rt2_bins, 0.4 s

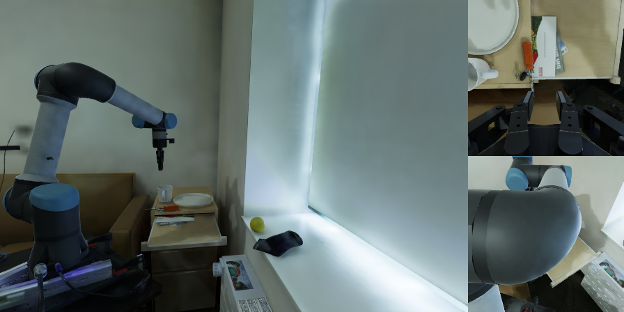R 547 242 292, -1 -4 -100, -65 -76 4, 31. Camera -222 -850 523, 79 60 -13, 61 -79 2

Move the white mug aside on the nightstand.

0 181 188 98 126 130 128 163
